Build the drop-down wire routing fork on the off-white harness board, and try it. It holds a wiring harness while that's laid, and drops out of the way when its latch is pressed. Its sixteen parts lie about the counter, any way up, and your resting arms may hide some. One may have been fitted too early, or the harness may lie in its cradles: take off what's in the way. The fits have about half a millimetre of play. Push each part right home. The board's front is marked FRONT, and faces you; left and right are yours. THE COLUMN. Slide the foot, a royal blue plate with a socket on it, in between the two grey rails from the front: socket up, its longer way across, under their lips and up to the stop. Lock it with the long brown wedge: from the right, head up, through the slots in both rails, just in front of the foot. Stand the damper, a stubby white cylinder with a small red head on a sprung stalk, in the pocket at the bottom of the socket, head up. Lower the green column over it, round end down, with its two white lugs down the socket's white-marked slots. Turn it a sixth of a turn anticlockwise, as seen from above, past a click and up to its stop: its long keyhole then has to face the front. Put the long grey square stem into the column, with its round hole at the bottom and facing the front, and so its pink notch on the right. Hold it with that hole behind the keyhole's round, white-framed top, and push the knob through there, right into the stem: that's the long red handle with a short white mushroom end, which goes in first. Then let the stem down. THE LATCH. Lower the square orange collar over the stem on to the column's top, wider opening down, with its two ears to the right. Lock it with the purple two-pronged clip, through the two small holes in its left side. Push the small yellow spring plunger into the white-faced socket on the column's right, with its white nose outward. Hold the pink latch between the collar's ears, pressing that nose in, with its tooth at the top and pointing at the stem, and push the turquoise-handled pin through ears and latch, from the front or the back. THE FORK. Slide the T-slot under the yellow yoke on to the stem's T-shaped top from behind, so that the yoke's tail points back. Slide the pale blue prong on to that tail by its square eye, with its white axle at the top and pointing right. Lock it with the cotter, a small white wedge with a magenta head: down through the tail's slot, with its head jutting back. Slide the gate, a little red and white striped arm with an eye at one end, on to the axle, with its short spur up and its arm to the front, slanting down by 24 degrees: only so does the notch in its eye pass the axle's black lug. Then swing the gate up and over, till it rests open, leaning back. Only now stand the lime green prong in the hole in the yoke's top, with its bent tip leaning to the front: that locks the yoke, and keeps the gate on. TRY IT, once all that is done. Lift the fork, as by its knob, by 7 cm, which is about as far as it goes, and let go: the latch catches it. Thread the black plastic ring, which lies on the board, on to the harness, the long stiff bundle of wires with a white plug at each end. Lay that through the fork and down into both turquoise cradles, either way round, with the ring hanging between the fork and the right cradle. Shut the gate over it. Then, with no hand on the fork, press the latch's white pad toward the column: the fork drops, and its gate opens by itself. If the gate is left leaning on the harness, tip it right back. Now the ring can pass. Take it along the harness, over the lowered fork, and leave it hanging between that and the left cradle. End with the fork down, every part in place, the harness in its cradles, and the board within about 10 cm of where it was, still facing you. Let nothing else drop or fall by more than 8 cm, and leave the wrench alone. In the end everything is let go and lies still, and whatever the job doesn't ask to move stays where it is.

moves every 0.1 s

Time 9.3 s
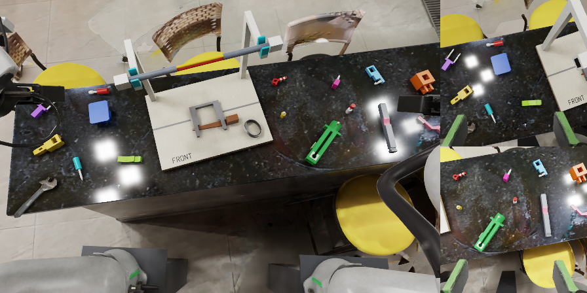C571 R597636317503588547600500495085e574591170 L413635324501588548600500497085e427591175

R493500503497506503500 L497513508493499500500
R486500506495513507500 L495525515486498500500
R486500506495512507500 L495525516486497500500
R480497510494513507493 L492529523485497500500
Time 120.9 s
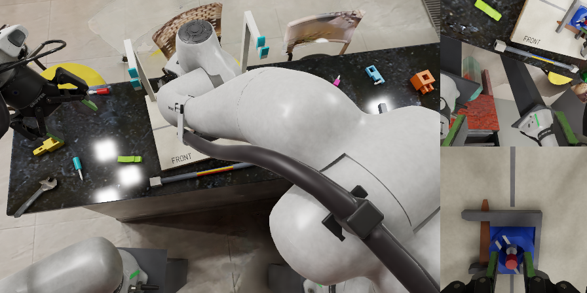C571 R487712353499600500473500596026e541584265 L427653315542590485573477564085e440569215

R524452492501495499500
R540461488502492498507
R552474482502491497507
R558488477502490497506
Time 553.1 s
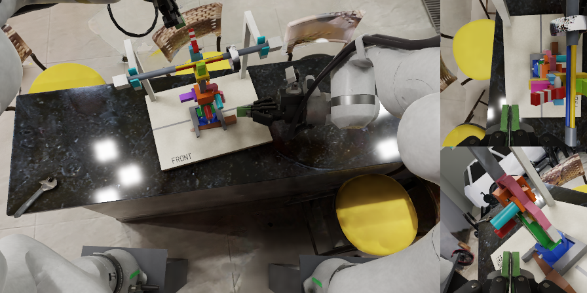C571 R511697344401512504510560579000e581585282 L478643372523597512528505404000e429566249

R499516545489496511500 L506500499496500500500
R500516541489496511500 L506500498496501500500
R501513529492496508500 L504498498496501500500
R497512522494496506500 L504498497496501500500
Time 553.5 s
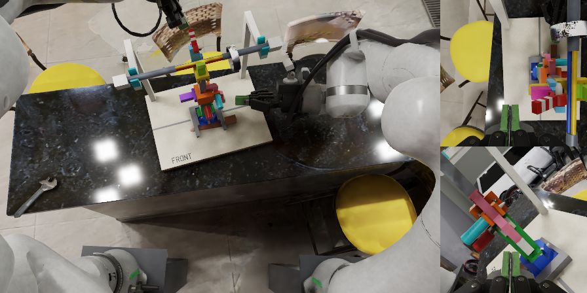C571 R511701354400505502505567574000e582594291 L480644372524596511528504404000e430567251

R494509517495497504500 L504498497497500500500
R491506515496497504500 L504498497497500500500
R490504514496497503500 L504498497497500500500
R490503513496497503500 L504498497497500500500
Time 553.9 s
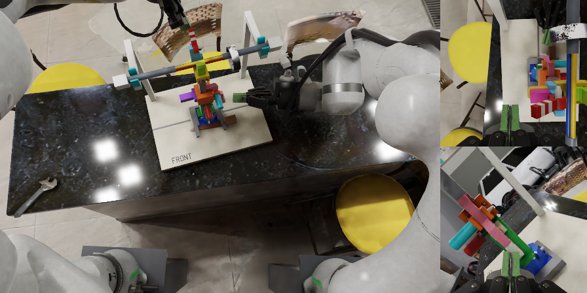C571 R509702357400503501503568573000e582598294 L480645372525596510528503404000e430567251

R490504513496497503500 L503498498497500500500
R490505512496498503500 L503498498497500500500
R490505512497498503500 L503498498497501500500
R492505512497498503500 L503497498
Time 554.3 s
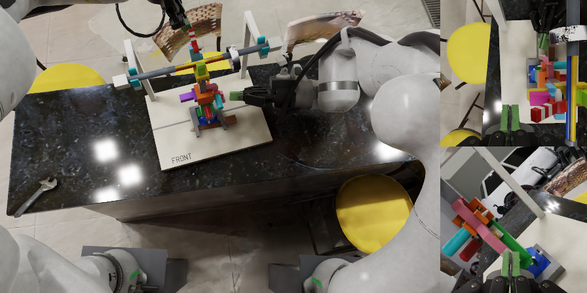C571 R506703359400502500501569573000e582600295 L481645372525596509528502404000e430567252

R494504511497499502500 L503496498
R496503509497499502500 L502496498
R497503508497499502500 L501495497
R497502507497499502500 L501495497
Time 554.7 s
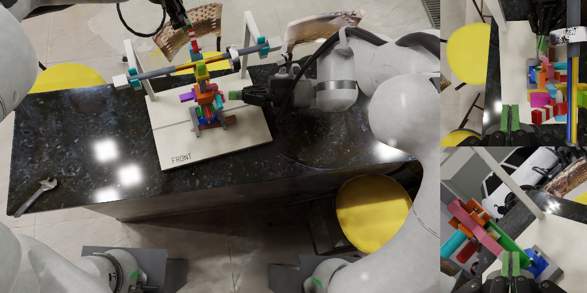C571 R506703360400502500501569572000e582601296 L481646372525596509527502404000e431567252

R497502507497499502500 L501495497
R497502506498499502500 L501496498
R498501504 L501498499
R500501502
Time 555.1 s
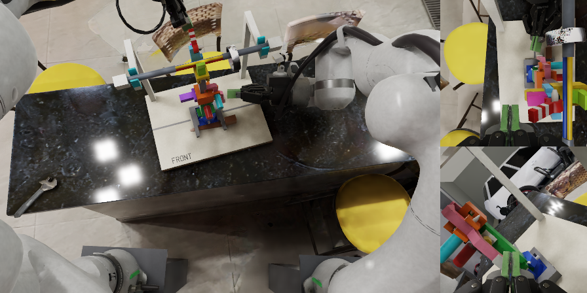C571 R505704361400500499499571571000e582603298 L482644372525597507527500404000e431567253

hold
hold
R502499499
R502499499
R502499499
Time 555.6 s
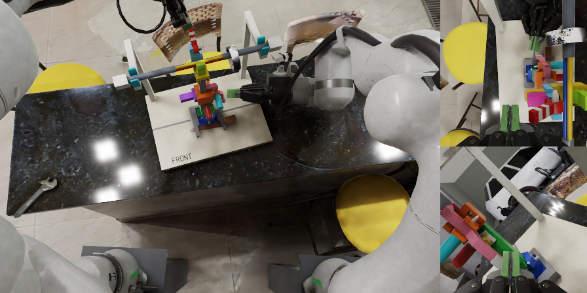C571 R505704361400499499499571571000e582603298 L482645372525597507527500404000e431567253

hold
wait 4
L501497494
L502495488
L504491483
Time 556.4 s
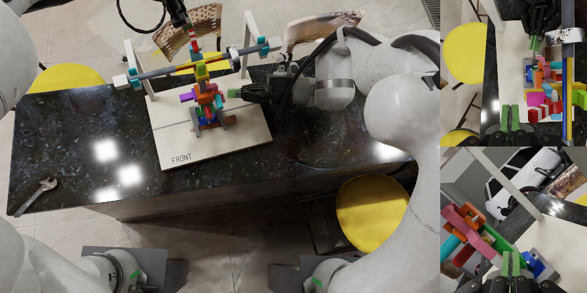C571 R505704362400499499499571571000e582603298 L482644371525597506526500404000e431567253

L505487479
L505487475
L505489472
L504494470
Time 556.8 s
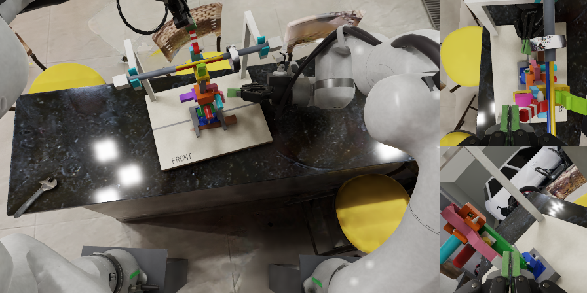C571 R505704362400500499499570571000e582603298 L485640367526596506526499403000e429566249

L503498469
R500501498 L501499470
R500501498 L499499472
L495488478
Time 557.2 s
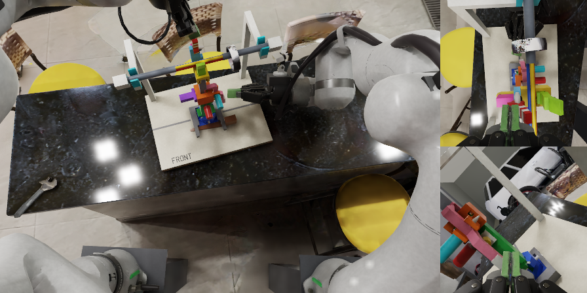C571 R505704361400500499499571571000e581603298 L486639361527596506526498403000e427566245

L490477483501498502500
L490480488501498502500
L492486492501498502500
L494494495501498503500
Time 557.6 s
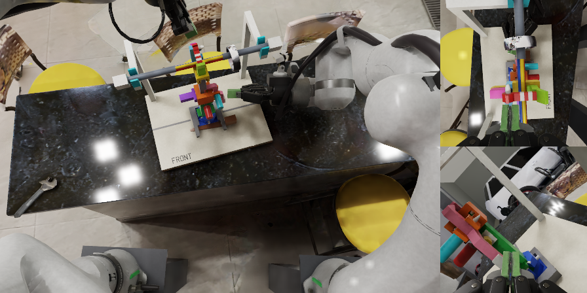C571 R505704361400500499499571571000e581603298 L485633358527596506526499403000e425565241

L494500497501498503500
L495501498500498503500
L496501498500498503500
L497501498
